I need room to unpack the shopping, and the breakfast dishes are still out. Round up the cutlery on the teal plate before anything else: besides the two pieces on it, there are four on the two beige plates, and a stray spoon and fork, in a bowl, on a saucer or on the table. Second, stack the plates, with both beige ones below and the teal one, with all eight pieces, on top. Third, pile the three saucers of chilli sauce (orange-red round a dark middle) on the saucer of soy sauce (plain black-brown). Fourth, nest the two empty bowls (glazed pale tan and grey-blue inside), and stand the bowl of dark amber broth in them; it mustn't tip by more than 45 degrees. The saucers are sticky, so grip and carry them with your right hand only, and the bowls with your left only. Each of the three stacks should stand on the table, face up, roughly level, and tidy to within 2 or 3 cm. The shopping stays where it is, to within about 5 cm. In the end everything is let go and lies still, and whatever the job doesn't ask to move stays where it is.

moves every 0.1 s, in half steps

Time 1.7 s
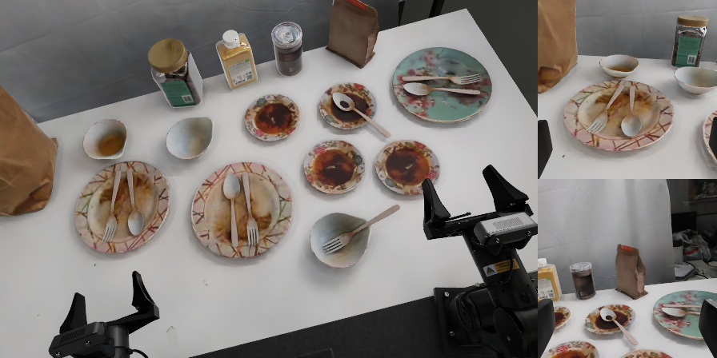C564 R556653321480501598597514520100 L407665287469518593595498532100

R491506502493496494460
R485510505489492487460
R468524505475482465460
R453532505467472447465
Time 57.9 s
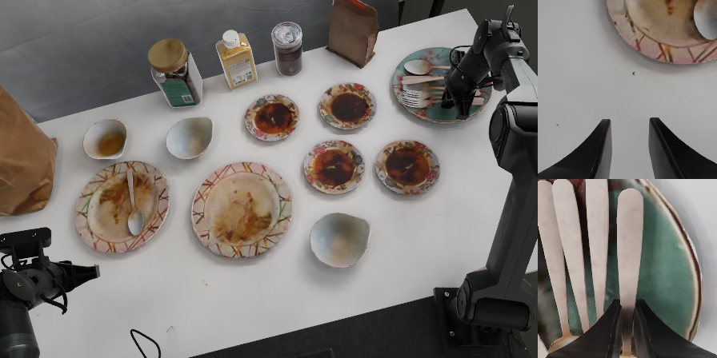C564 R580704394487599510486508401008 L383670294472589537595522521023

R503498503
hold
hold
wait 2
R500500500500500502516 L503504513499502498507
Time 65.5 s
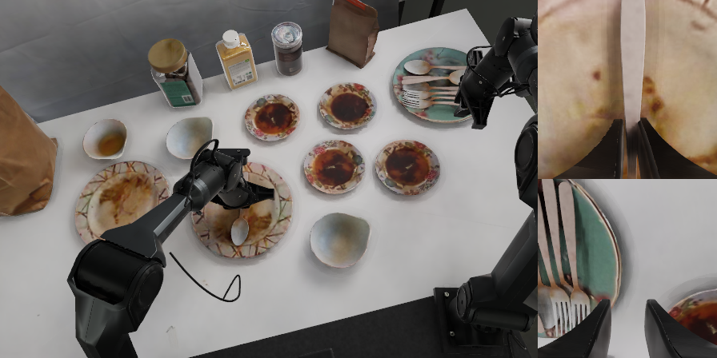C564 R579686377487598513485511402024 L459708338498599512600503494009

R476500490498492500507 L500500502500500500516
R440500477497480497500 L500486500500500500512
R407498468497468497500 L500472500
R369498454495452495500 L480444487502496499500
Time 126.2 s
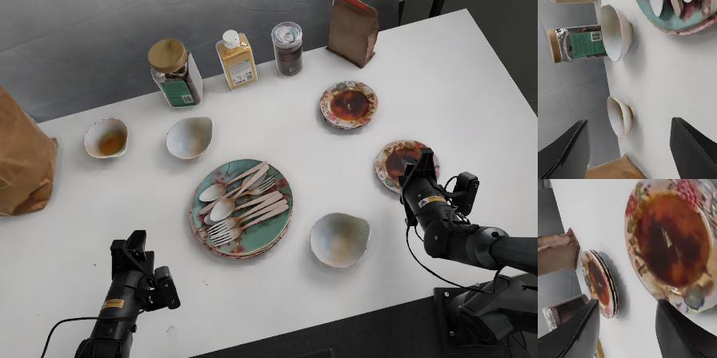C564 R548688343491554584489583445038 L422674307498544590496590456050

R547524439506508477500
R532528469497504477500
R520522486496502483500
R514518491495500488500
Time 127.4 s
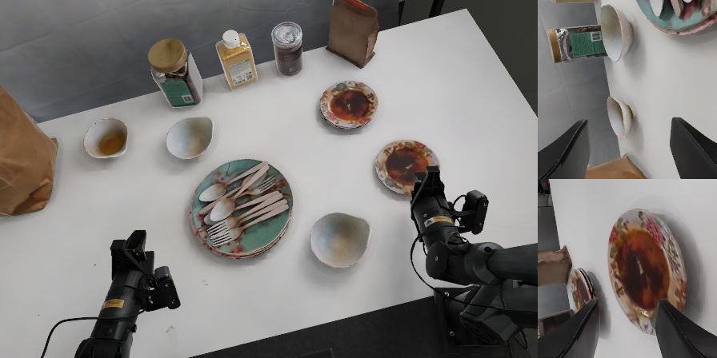C564 R552691337500555584497584445038 L422674307498544590496590456050

hold
hold
hold
R500506502500500500536
R500514502500500500536
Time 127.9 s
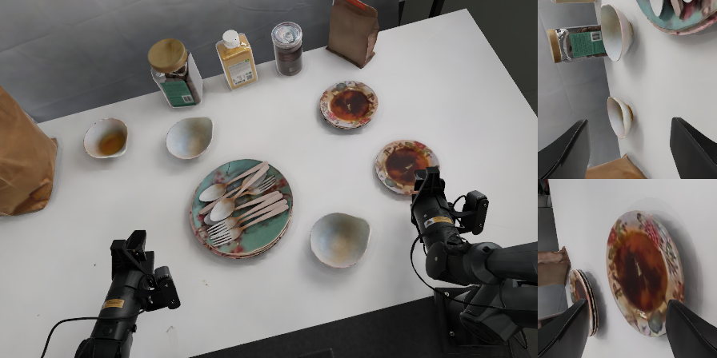C564 R553692337500555584498584445052 L422674307498544590496590456050

R498526508500500502521
R495534513
R494532523
R495524530503500505500
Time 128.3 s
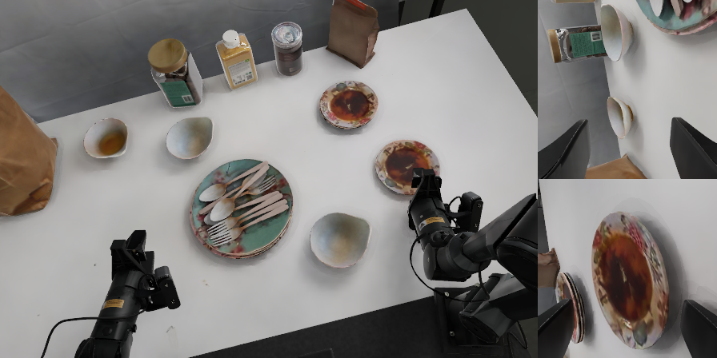C564 R553698339501556583499583444073 L422674307498544590496590456050

R494512534503500505500
R491502537503500507500
R492496535503500507500
R491496529
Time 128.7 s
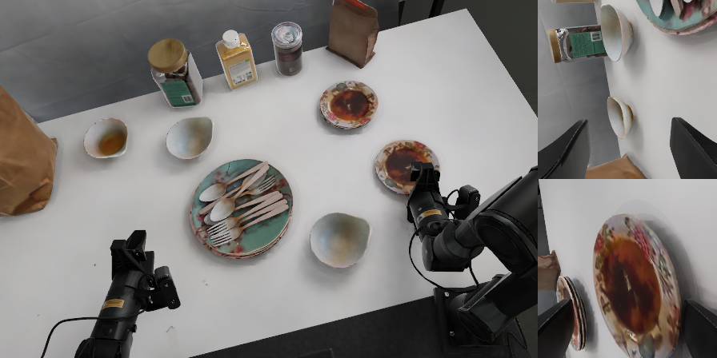C564 R553699343501555584498584445073 L422674307498544590496590456050

R491500519
R493500511
R494500507
R494500507
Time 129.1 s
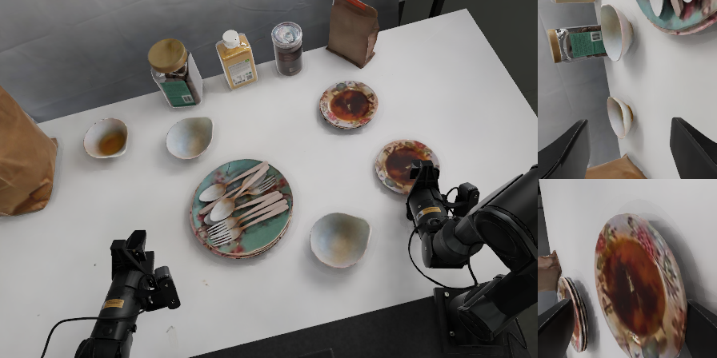C564 R553699344500555584498584445073 L422674307498544590496590456050

R494500507
R494500507
R495500505
R495498503
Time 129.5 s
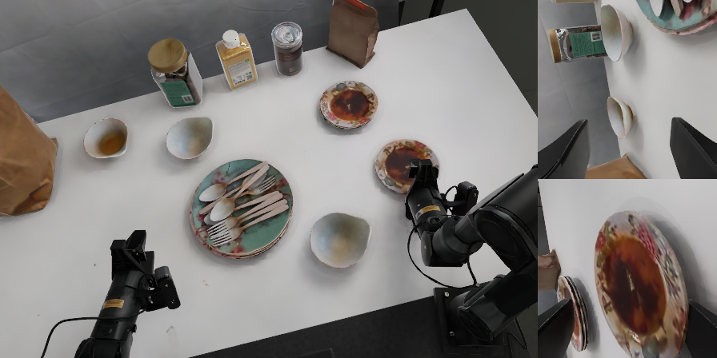C564 R553699345500555583498583445073 L422674307498544590496590456050

R497498503
hold
hold
hold
hold
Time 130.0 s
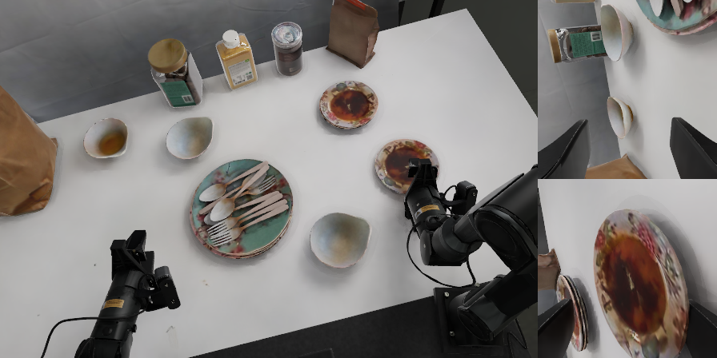C564 R552699345500556583497583444073 L422674307498544590496590456050

R500498500502500500460
R500498500502500500460
R500498500502500500460
R500498500500500500461
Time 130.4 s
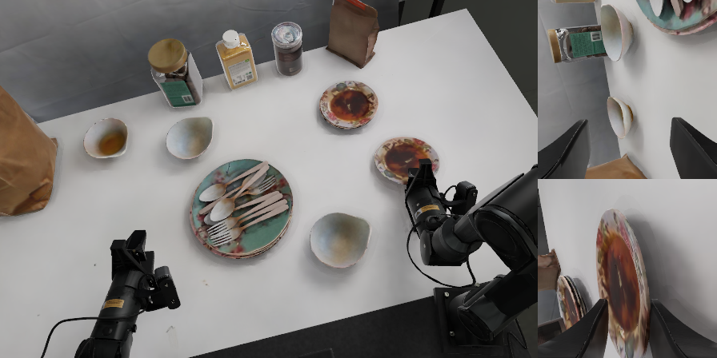C564 R552699345500556583497583444017 L422674307498544590496590456050

R500498500500498498474
R500500500500498498493
hold
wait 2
R501482502506500499499
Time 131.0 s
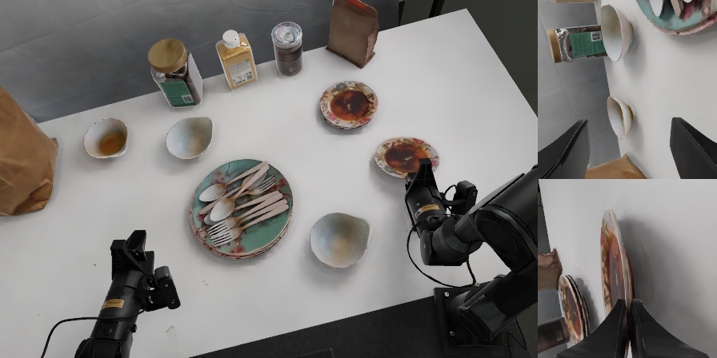C564 R552699345499555584497583445002 L422674307498544590496590456050

R501464506513500499499
R497438514527498500499
R496422518539498499499
R479426544537490501499
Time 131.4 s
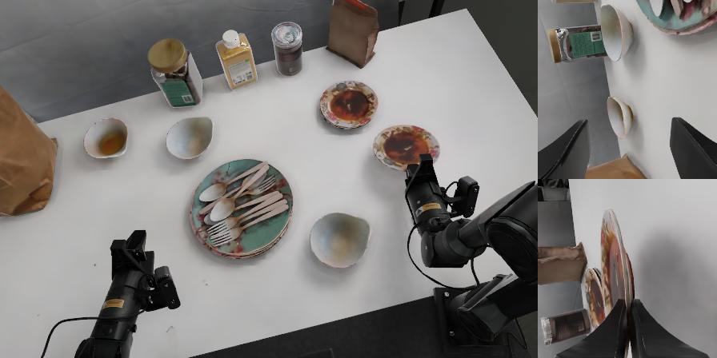C564 R551691348498544590499590456002 L422674307498544590496590456050

R466434572528484503499
R442456607514474503499
R420470629506466501499
R411490633499462498499
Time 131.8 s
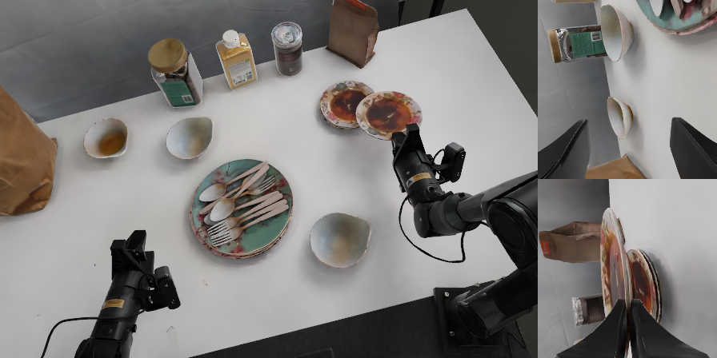C564 R542684365485536592503593464002 L422674307498544590496590456050

R410506629493462496499
R421514609496468499499
R434518589500474502499
R456520557501484502499
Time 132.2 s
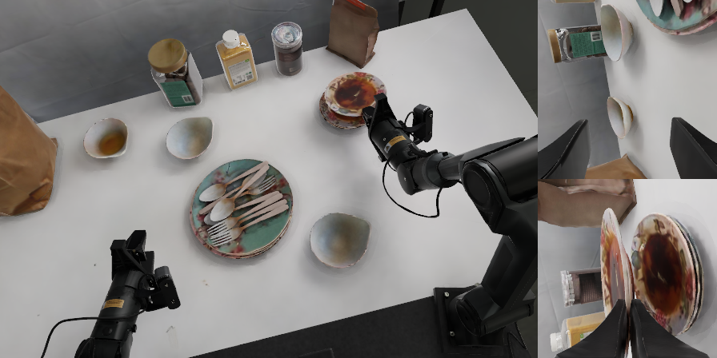C564 R530687382469538587511592463002 L422674307498544590496590456050

R473522535501492502499
R488512516
R495500511
R498488510505502505499
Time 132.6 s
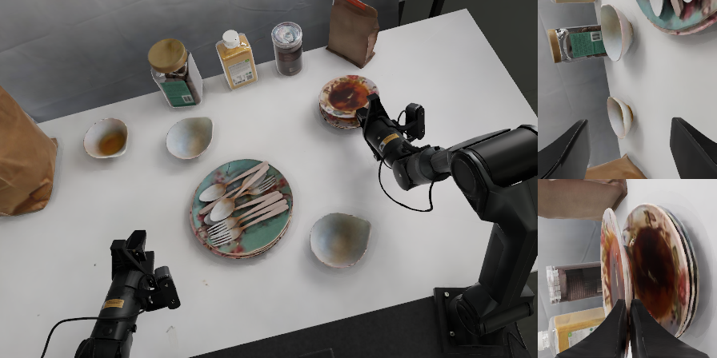C564 R528692384467540586513592462002 L422674307498544590496590456050

R498486510505502505499
R498486510505500505499
R498486510505500505499
R498488508
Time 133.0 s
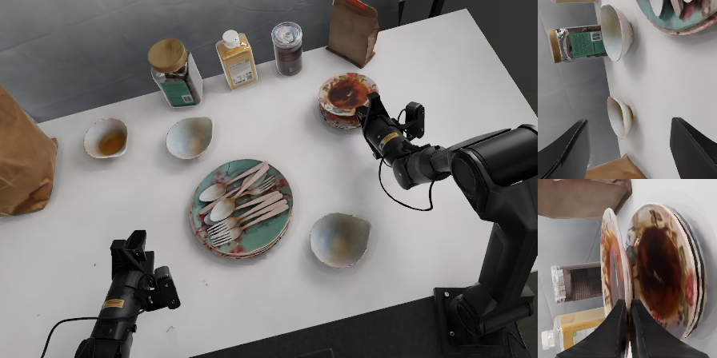C564 R528690384467538586511592463002 L422674307498544590496590456050

R499492506
hold
hold
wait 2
R501504502495500497499
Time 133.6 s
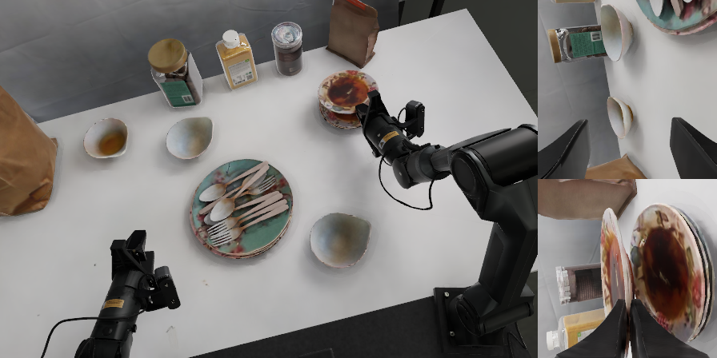C564 R528690385466537587510593464002 L422674307498544590496590456050

R503508505489500495499
R503522503485500494499
R504532501483500494499
R502528499489500495499
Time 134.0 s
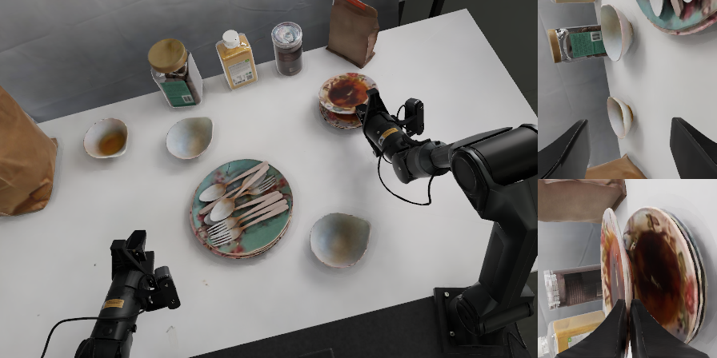C564 R528692386467543584512590459002 L422674307498544590496590456050

R500526498493500496499
R501518496
R500510498
R500506498
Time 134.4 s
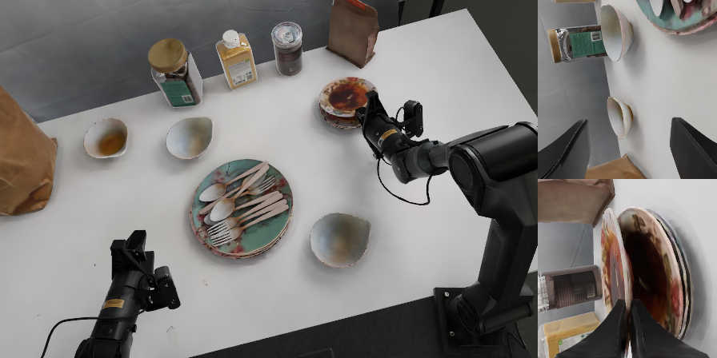C564 R528695386468545583513589457002 L422674307498544590496590456050

R500504498
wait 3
R500502500489500495539 L513502499500506500486
R500500502478500491539 L525504498500510500486
R499502504464500487527 L559508494496524499493
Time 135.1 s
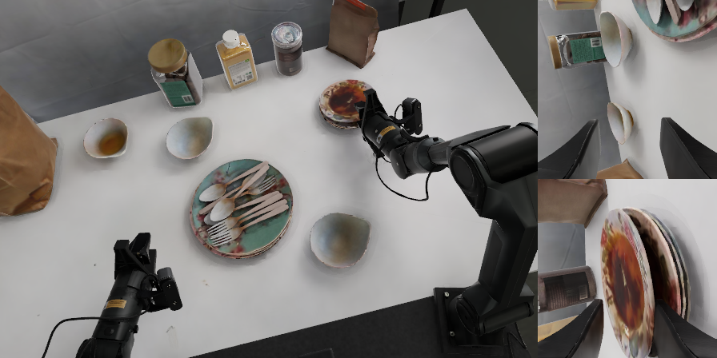C564 R528695387469552580516586451036 L424674307502544590494590456037

R499500504457500484507 L587512490492536498500
R501508496455500483500 L623518484482552498500
R503516486456498485500 L647524479473560500500
R506510475465500490500 L659524478468562507500
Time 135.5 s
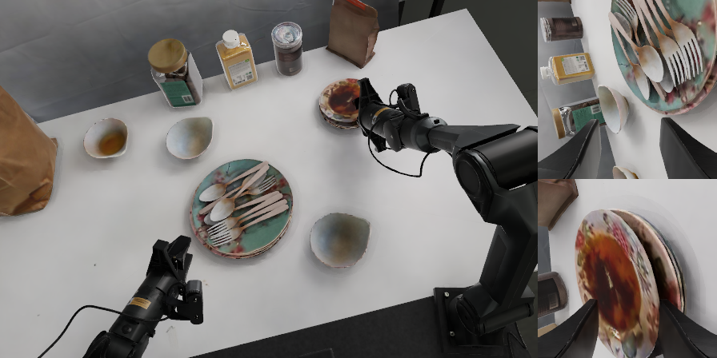C564 R528697388474570566522571433040 L445676304529551581480586453037

R510500467473500492500 L663528479463560510500
R510494467485500494500 L663530479461554515500
R509492471492500498500 L663532479462550520500
R509494469 L661534479468544523500
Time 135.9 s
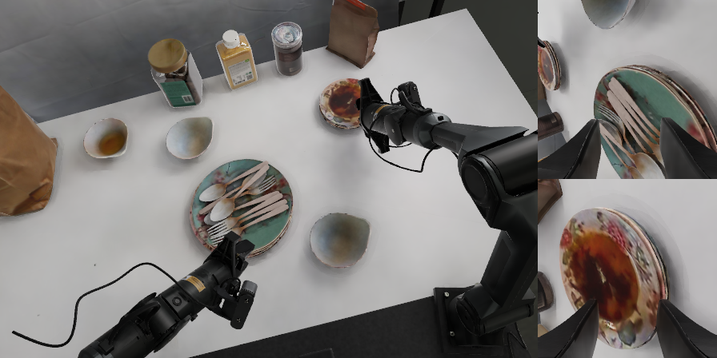C564 R529695385476575561524566429040 L473681300547569556457573446037

R513498462 L657538478474540525500
R518474449498500500500 L638540483478530522500
R520444441502500500500 L616542489483522521500
R527420420509500504500 L573542495488512518500
